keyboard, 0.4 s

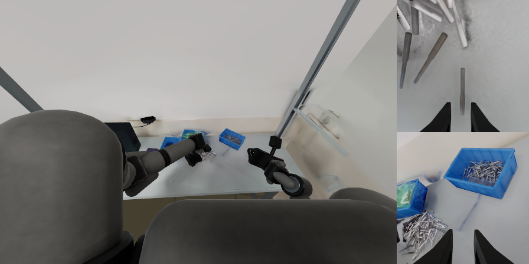R 243 508 372, -19 46 87, 87 49 -7, 16. L -34 668 402, -1 100 0, 50 0 -87, 15. Base. Camera 686, 0 71 70, 100 0 0

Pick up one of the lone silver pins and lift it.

L> f6
